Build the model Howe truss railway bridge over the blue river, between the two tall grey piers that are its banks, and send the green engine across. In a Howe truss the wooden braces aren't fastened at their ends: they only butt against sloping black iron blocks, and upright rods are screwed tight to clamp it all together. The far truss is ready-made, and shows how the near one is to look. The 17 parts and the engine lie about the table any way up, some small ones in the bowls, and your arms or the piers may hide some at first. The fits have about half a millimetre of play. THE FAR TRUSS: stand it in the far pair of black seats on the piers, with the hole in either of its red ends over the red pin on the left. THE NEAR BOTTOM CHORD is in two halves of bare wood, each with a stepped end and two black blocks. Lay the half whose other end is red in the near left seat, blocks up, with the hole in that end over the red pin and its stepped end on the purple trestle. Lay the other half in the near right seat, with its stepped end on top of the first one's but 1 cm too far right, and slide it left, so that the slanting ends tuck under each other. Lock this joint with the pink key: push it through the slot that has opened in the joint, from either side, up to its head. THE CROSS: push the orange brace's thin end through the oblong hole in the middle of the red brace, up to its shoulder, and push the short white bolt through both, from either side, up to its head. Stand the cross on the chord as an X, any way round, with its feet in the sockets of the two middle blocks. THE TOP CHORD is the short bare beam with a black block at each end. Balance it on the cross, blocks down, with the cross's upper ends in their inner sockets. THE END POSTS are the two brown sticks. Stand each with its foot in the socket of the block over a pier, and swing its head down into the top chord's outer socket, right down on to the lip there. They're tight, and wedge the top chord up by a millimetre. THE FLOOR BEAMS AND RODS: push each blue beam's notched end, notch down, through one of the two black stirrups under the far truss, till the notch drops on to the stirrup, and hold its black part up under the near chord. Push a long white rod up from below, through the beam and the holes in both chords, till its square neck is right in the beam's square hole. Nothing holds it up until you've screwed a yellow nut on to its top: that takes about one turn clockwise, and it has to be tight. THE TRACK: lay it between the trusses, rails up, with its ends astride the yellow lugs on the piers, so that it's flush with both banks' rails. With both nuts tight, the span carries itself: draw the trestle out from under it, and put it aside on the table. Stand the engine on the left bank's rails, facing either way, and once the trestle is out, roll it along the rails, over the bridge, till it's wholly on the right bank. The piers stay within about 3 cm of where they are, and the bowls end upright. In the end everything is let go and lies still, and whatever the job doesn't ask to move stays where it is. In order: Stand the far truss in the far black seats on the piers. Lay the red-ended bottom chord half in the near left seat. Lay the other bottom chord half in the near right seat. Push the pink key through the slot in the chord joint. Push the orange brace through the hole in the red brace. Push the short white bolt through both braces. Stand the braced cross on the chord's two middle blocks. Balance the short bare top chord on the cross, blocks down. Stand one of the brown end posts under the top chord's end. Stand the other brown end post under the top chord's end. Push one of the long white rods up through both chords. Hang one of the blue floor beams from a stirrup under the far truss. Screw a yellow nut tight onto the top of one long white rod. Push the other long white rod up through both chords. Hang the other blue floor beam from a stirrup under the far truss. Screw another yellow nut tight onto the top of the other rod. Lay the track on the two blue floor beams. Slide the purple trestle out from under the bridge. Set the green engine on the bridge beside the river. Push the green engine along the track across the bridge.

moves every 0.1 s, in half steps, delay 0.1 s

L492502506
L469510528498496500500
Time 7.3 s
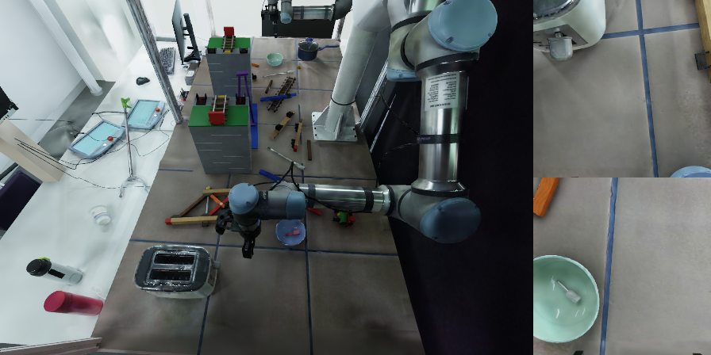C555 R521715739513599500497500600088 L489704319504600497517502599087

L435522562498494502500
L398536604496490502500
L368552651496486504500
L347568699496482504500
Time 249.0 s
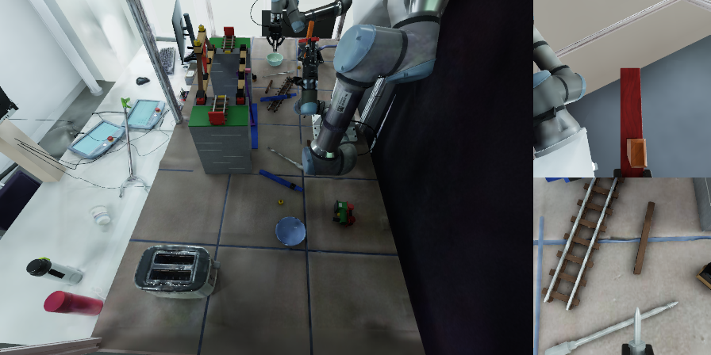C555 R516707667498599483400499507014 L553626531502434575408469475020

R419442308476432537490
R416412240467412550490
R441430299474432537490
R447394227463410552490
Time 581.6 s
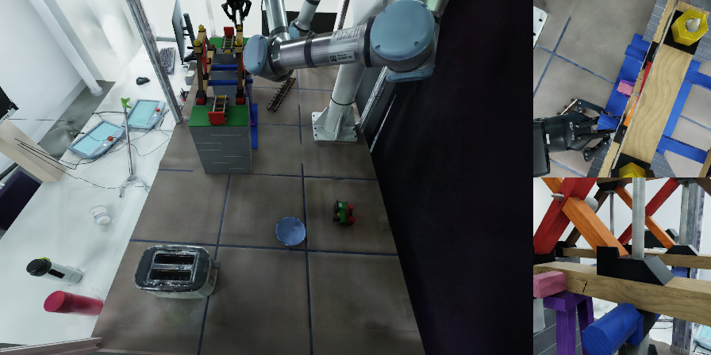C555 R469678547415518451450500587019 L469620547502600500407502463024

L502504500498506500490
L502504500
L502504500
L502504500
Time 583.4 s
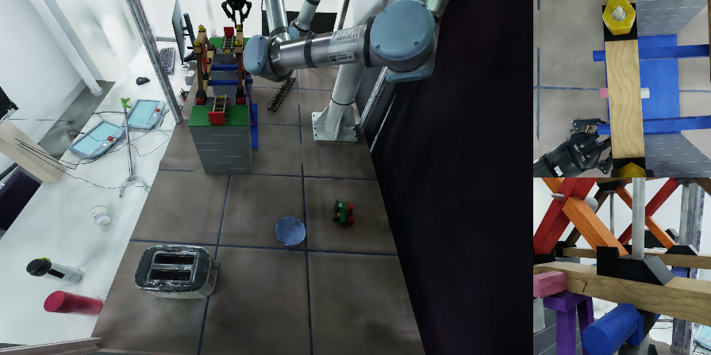C555 R469678547415518451450500587020 L469620547502600501400502503024

L502504500
L502504500
L502504500
L502504500
L502506500500550500490
L502506500500596500490
L502506500500592500490
L502506500500574500490
L502504500500546500490
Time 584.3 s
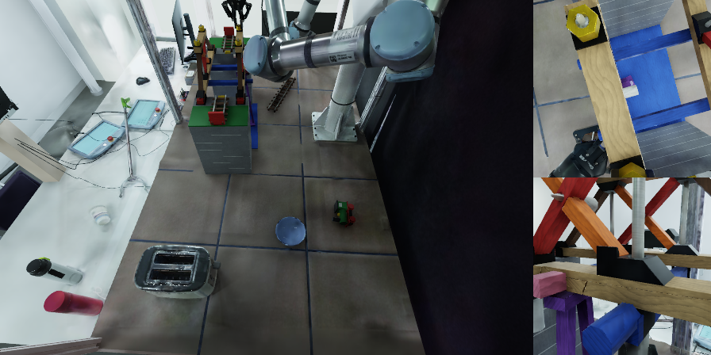C555 R469678547415518451450500587020 L469620547502600500404501529024

L502504500500524500490
L502504500500514500490
L502504500498508500490
L502504500
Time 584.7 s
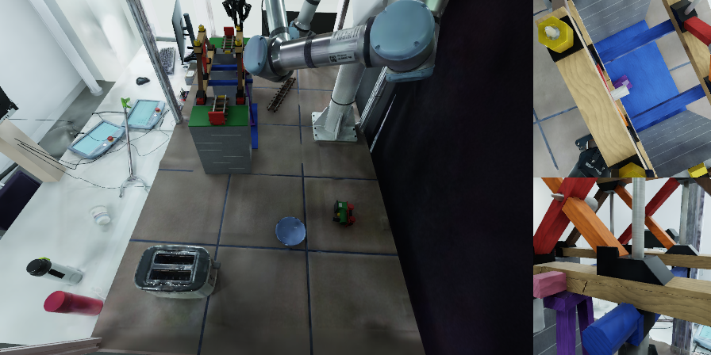C555 R469678547415518451450500587020 L469620547501600501409501542024

L502504500
L502504500
L502504500
L502504500
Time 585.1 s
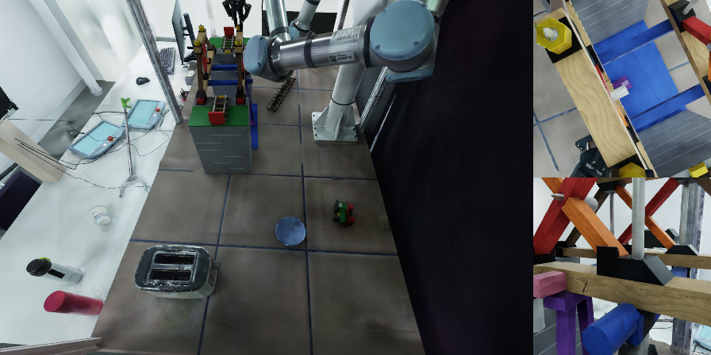C555 R469678547415518451450500587020 L469620547501600500409501542024

L502504500
L502504500
L502504500500502498514
L502504500500502498512
L502504500500502498512
L502504500500502498512
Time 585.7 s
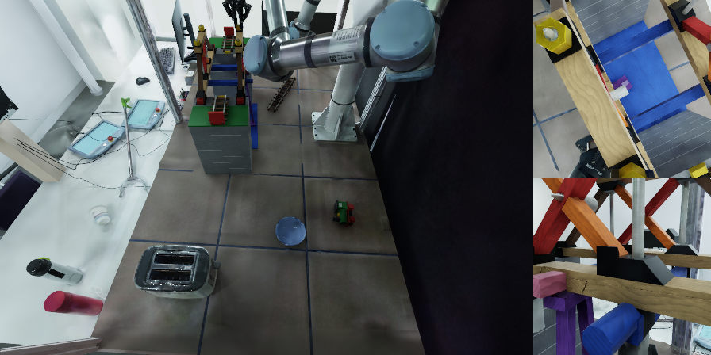C555 R469678547415518451450500587020 L469621547501600500409501542027

L500504500500502500507
hold
hold
hold
hold
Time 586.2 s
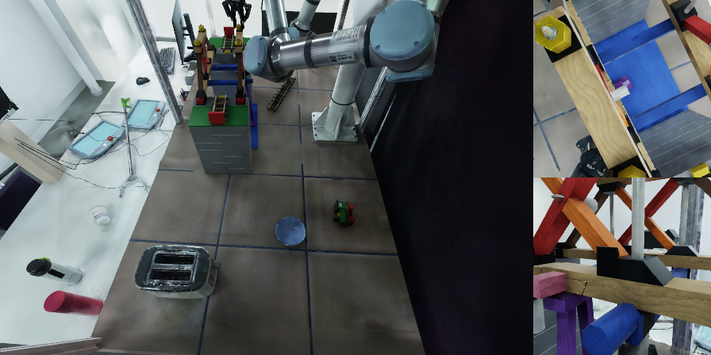C555 R469678547415518451450501587020 L469621547502600500410502543036

hold
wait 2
L500498500498460500500
L500498500498420500500
L500498500498382500500
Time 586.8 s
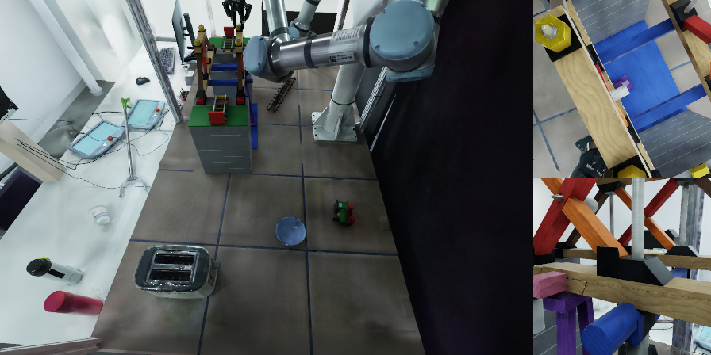C555 R469678547415518451450501587019 L469621547502600500407502536036

L500498500498358500500
L500498500498344500500
L500498500498338498500
L500498502498376498500
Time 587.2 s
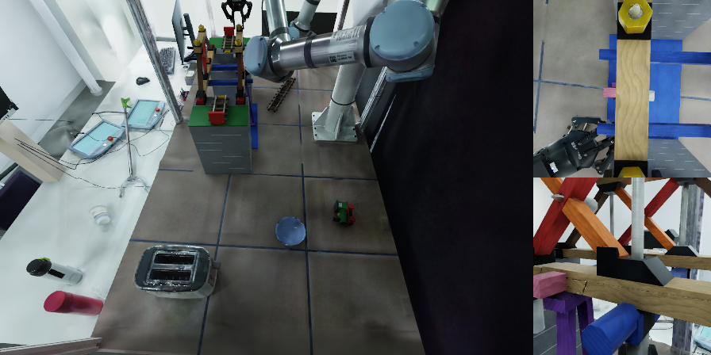C555 R469678547415518451450501587019 L469621547502600500403501477036

L500498502498414498500
L500498500500450500464
L500498500500476500464
L500496500500488500464
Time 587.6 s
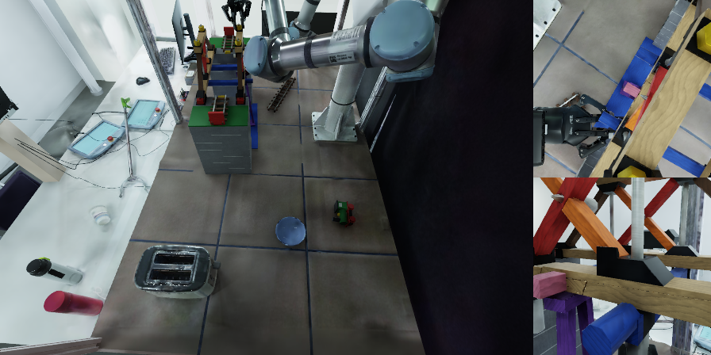C555 R469678547415518451450501587019 L469622547502600500416502445036

hold
L500498500500498500475
L500498500500500500475
L500498500500500500475
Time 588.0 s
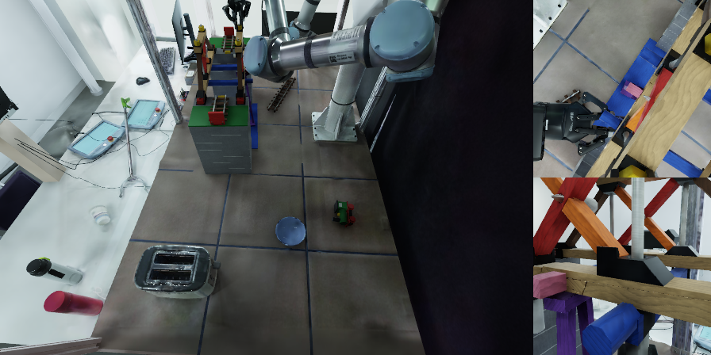C555 R469678547415518451450501587020 L469621547502600500418502443025

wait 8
L500500500500546500490
L500500500502592500490
L500500500502590500490
L500500500502572500490
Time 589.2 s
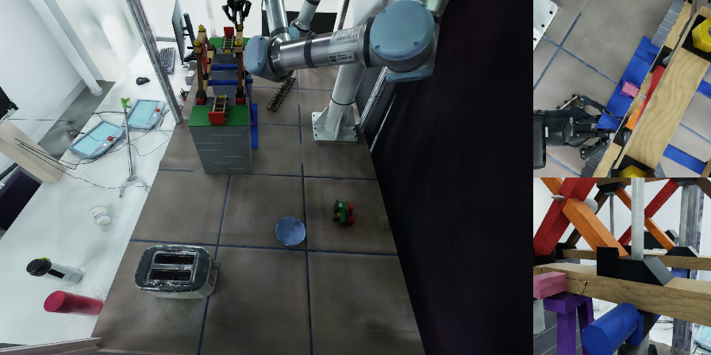C555 R469677547415517451450501587020 L469621547502600500408502462025

L500500500500544500490
L500500500500522500490
L500500500502556500490
L500500500502596500490
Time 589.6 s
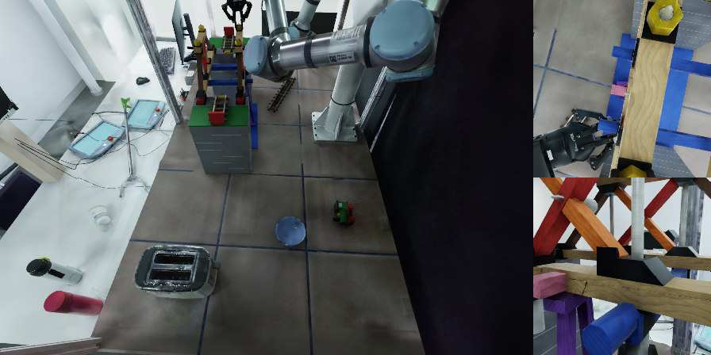C555 R469677547415517451450501587020 L469621547502600500402502481025

L500498500502590500490
L500498500502572500490
L500498500500542500490
L500500500500520500490
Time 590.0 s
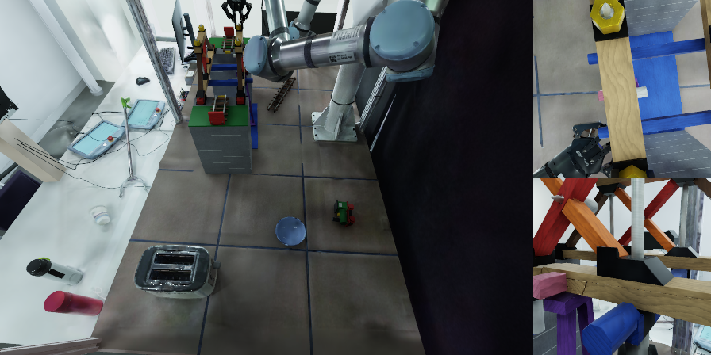C555 R469677547415517451450501587020 L469621547502600500401502514025

L500500500500508500490
hold
hold
hold
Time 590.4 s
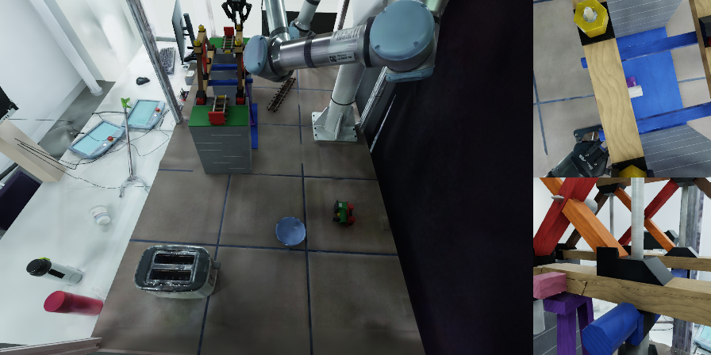C555 R469677547415517451450501587020 L469621547502600500402502521025

hold
hold
hold
hold
hold
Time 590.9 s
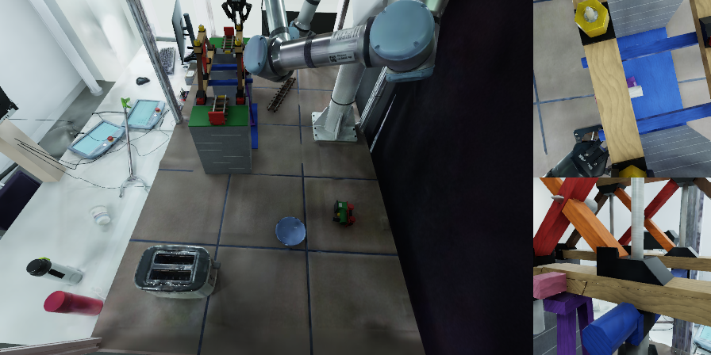C555 R469677547415517451450501587020 L469621547502600500402502520025

L500500500500528502490
L500500500502558500490
L500500500502556500490
R500504500 L500500500502546500490
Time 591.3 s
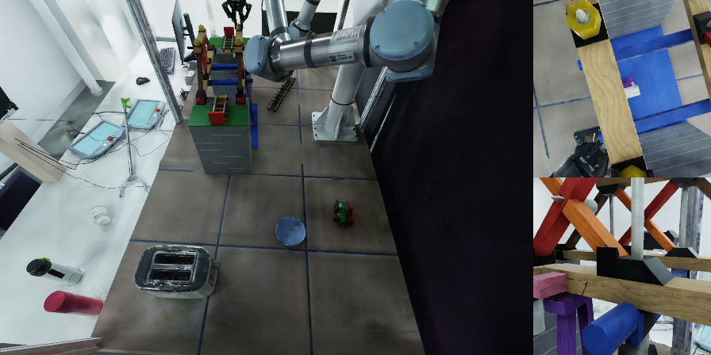C555 R469677547415517451450501587020 L469621547502600500405502532025

R500504500 L500500500500528500490
R500504500 L500500500500514500490
R502506500 L500500500500506500490
R502506500
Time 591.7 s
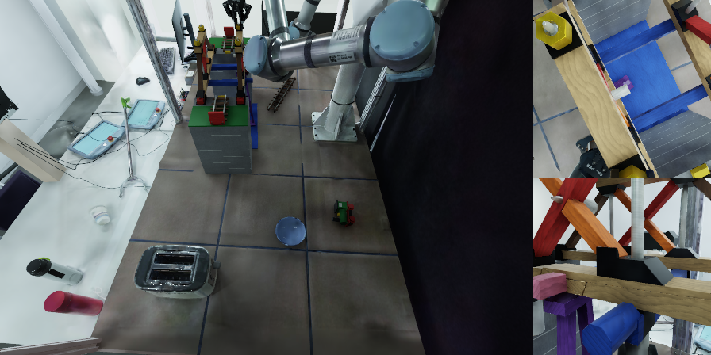C555 R469677547415517451450501587020 L469621547502600500409502542025

R502506500
R502506500
R502506500
R502506500
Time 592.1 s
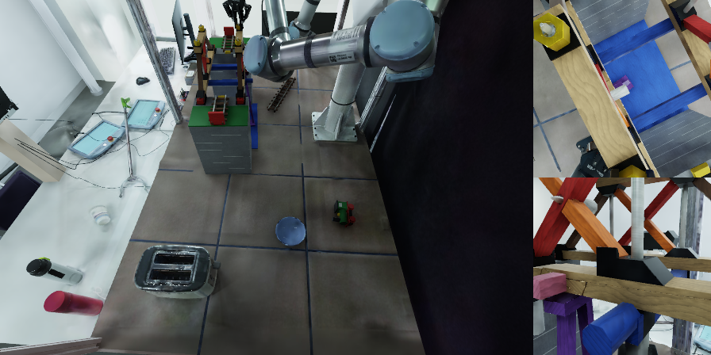C555 R469677547415517451450501587020 L469621547502600500410502543025

R502506500
R500506500
R502506500
R502506500 L500500500500500500514
R502506500 L500500500500500500511
R502506500 L500500500500500500511
R502506500 L500500500500500500511
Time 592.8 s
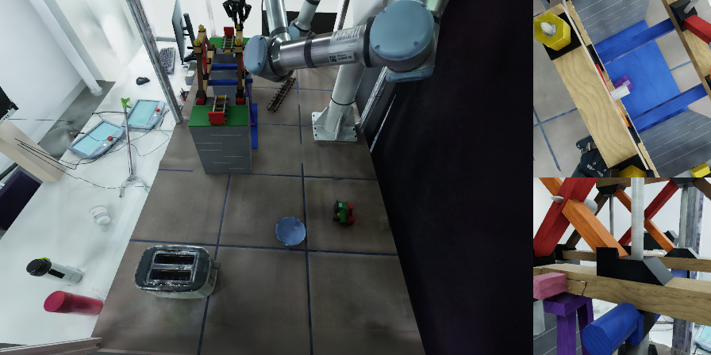C555 R469677547415517451450501587020 L469621547502600500410502543027

R500506500 L500502500500500500506
R500506500
R500506500
R500506500
R502504500
R502504500
R502504500
R502504500
R502504500 L500502500500460500500
R502504500 L502500500498420500500
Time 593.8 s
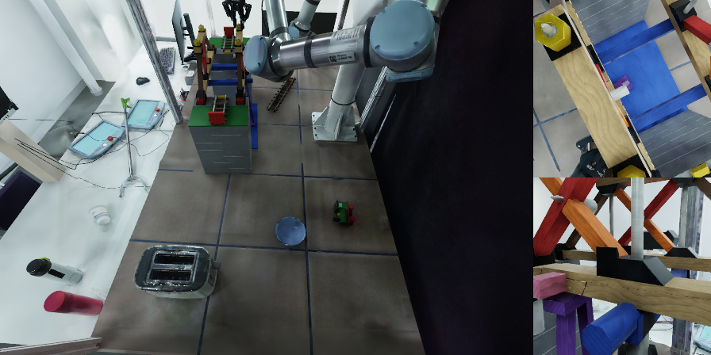C555 R469677547415517451450501587020 L469621547502600500409502542035

R502504500 L502500500498384500500
R502504500 L502500502498360500500
R502504500 L502500502498346500500
R502504500 L502500502498340500500
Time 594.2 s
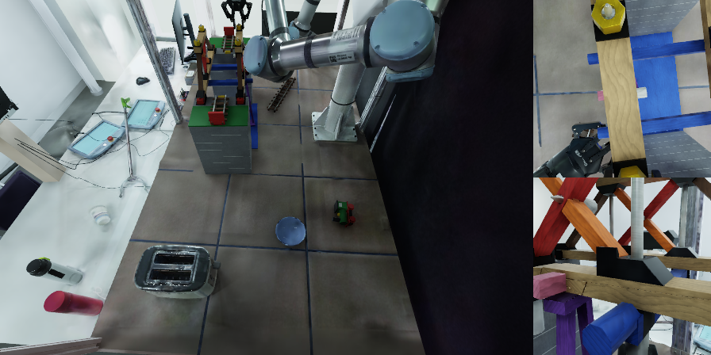C555 R469677547415517451450501587020 L469621547502600500400502502035

R502504500 L500500502498376500500
R502504500 L500498502498416500500
R502504500 L500498500500452500465
R502504500 L500498500500476500465
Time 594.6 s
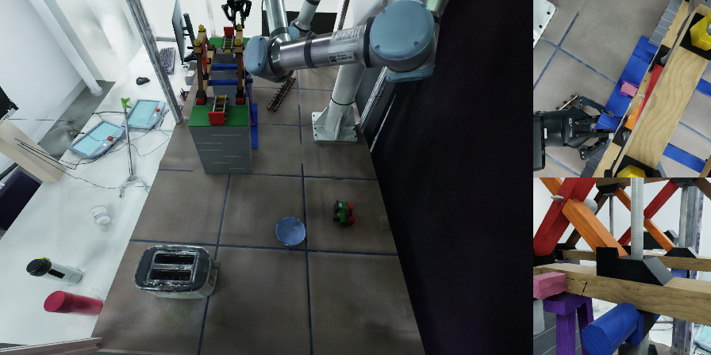C555 R469677547415517451450501587020 L469621547502600500415501448035

R502504500 L500498500500488500465
L500498500
L500500500500498500475
L500500500500500500475
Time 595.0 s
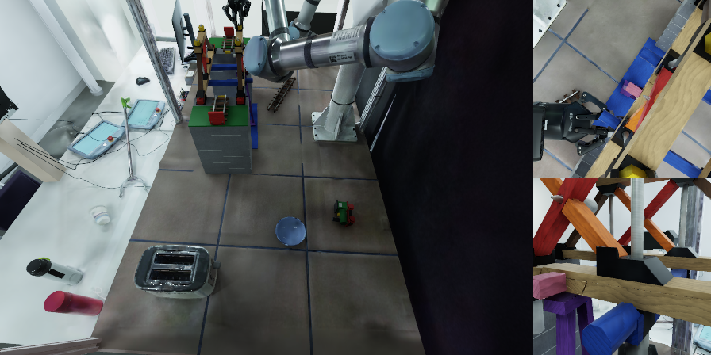C555 R469677547415517451450501587020 L469621547502600500418501443025

L500500500500502500475
L500500500
L500500500
hold
hold
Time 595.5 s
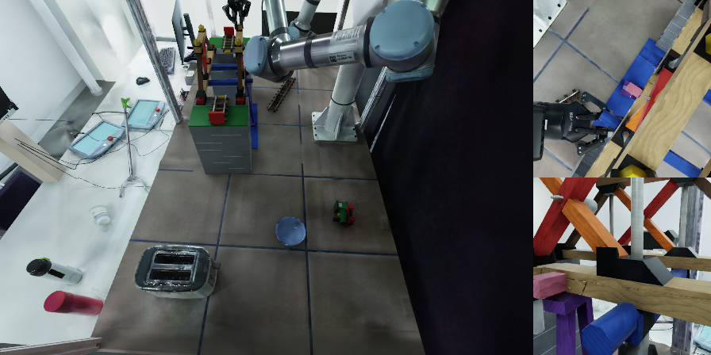C555 R469677547415517451450501587020 L469621547502600500418501443025

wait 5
L500500502
L500500500
hold
L500500500
hold
hold
hold
hold
L500500500500546500490
L500500500502592500490
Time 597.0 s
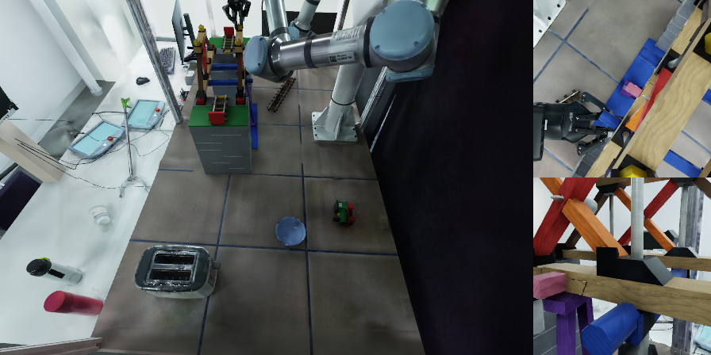C555 R469677547415517451450501587020 L469621547502600500417501444025

L500500502502588500490
L500498502502572500490
L500498502500544500490
L500498500500522500490
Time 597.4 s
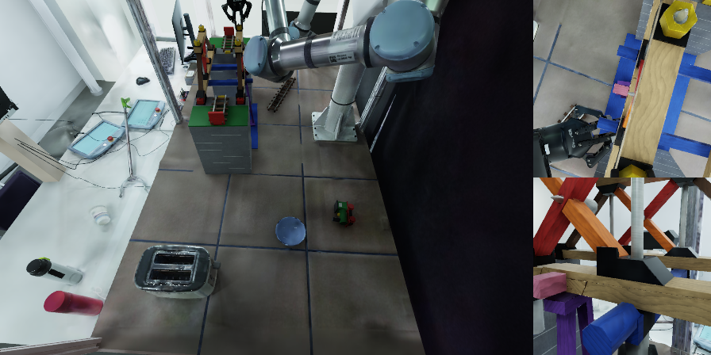C555 R469677547415517451450501587020 L469621547502600500403502476025

L500498500500510500490
hold
hold
hold
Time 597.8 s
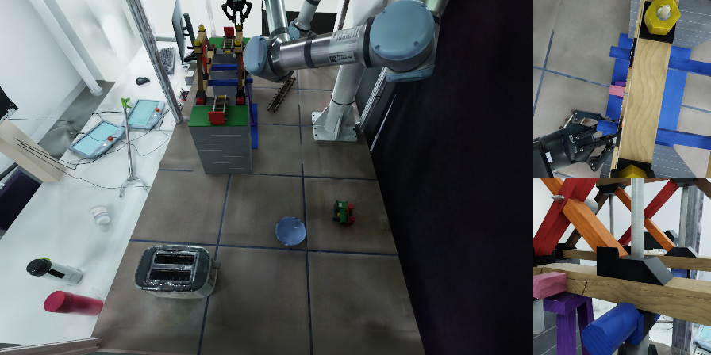C555 R469677547415517451450501587020 L469621547502600500402502480025

hold
hold
hold
hold
hold
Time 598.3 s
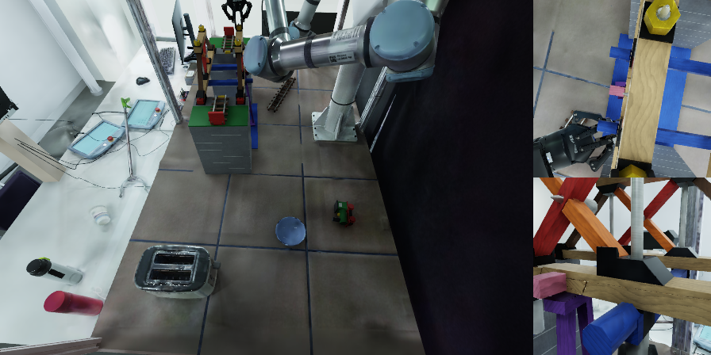C555 R469677547415517451450501587020 L469621547502600500402502480025

L500500502502546500490
L500500502502592500490
L500500502502590500490
R500504500 L500500502502572500490
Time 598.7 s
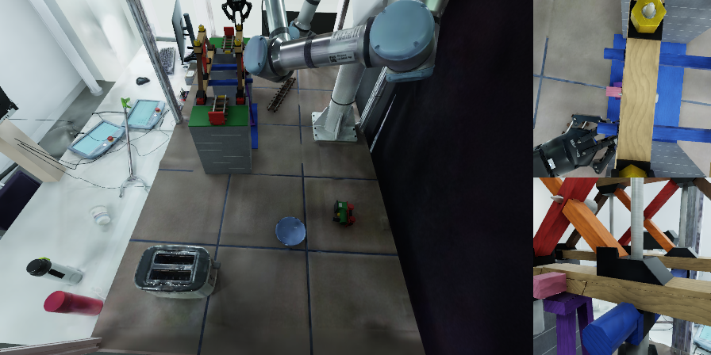C555 R469677547415517451450501587020 L469621547502600500400502501025

R500504500 L500500502502544500490
R500504500 L500500502500524500490
R500504500 L500500502500512500490
R500504500 L500500502500506500490
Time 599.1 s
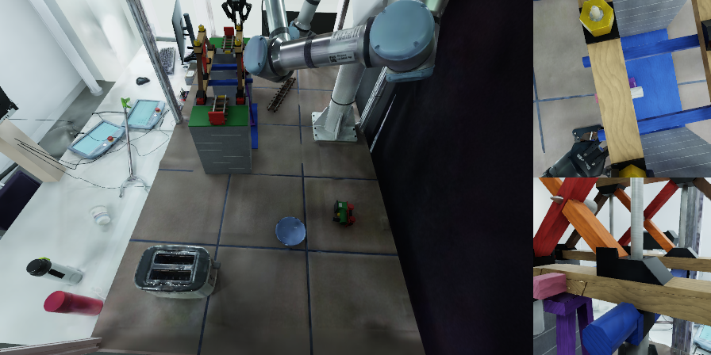C555 R469677547415517451450501587020 L469621547502600500402502518025

R500504500
R500504500
R500504500
R500504500
R500504500
R500504500
R500504500
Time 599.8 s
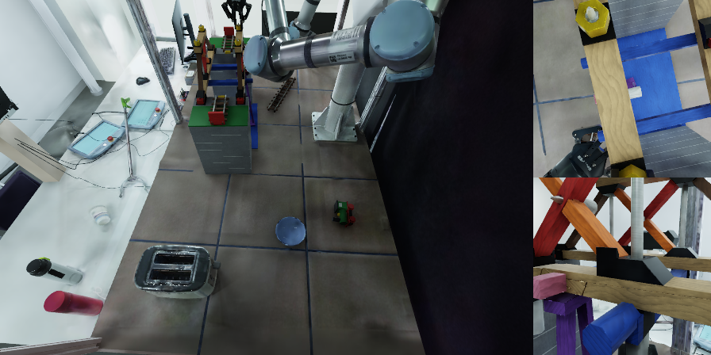C555 R469677547415517451450501587020 L469621547502600499402502520025

R500504500 L502500500502528500490
R500504500 L502500500502556500490
R500504500 L502500500502554500490
R500504500 L502500500502544500490
R500504500 L500500500502526500490
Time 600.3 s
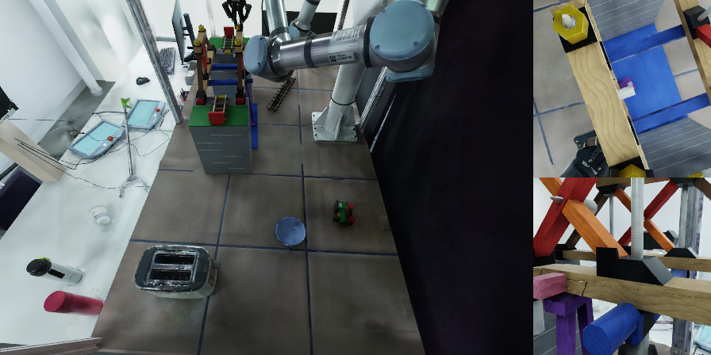C555 R469677547415517451450501587020 L469621547502600500407502537025

R500506500 L500500500500514500490
R500506500 L500500500500506500490
R500506500
R500506500
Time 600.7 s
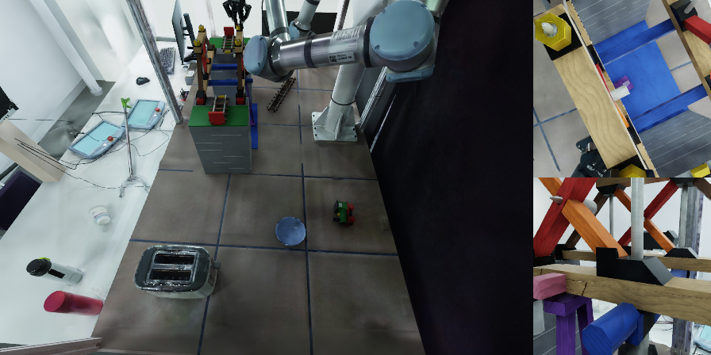C555 R469677547415517451450501587020 L469621547502600500410502543025

R500506500
R502506500
R502506500
R500506500
R500506500
R500506500
R500506500 L500500500500500500514
R500506500 L500500500500500500511
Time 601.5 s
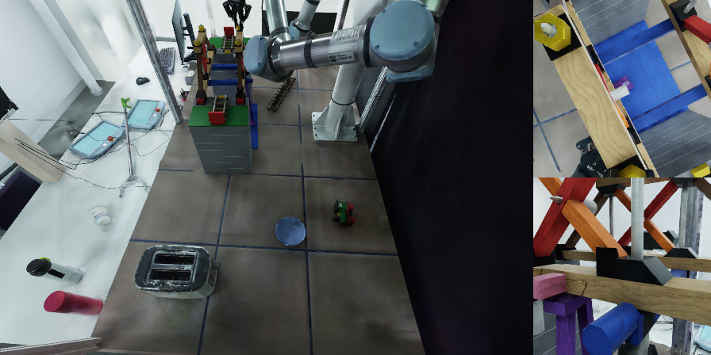C555 R469677547415517451450501587020 L469621547502600500410502543025

R502506500 L500500500500500500511
R502506500 L500500500500500500511
R500504500 L500502498500500500506
L498504496
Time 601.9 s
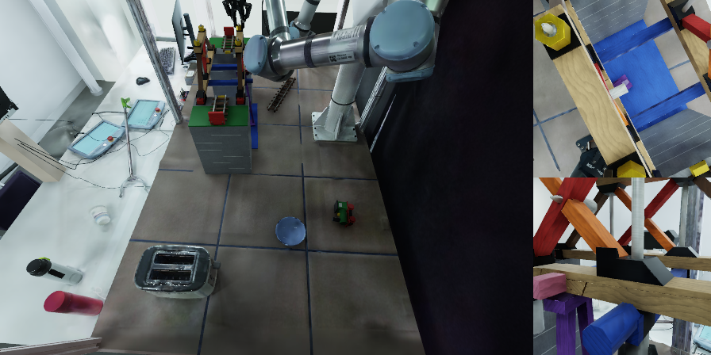C555 R469677547415517451450501587020 L469620547501600500410501543035

L498504496
L498506496
L498506496
L500504496
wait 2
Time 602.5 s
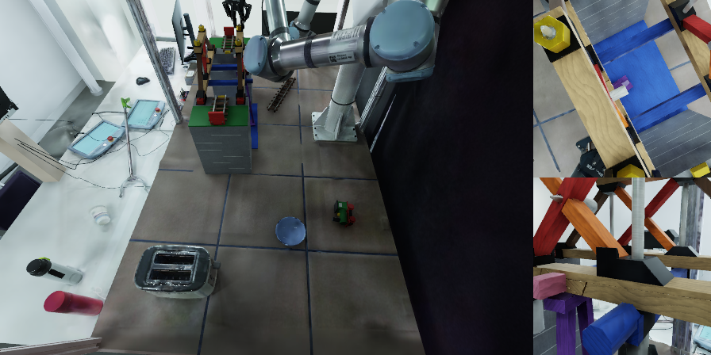C555 R469677547415518451450501587019 L469621547502600500410502543035

L500498500500456500500
L500498502498410500500
L500498502498368500500
L500498502498340500500
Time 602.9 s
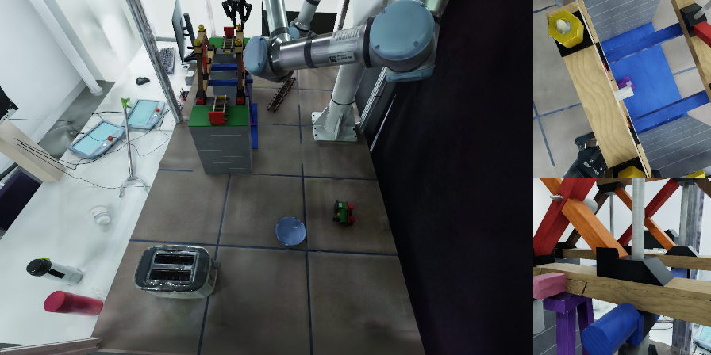C555 R469677547415518451450501587019 L469621547502600500403502522035

L500498502498326500500
L500498502498318500500
L500498502498314500500
L500498502498310500500
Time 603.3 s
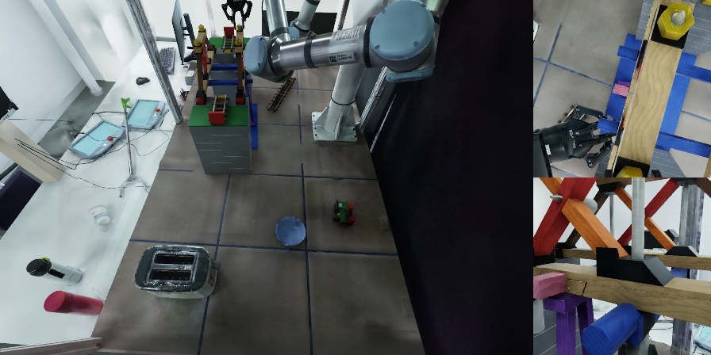C555 R469677547415518451450501587020 L469621547502600500411502454035

L500498500496306500500
L500498500496302500500
L500498500496298500500
L498498500496292500500
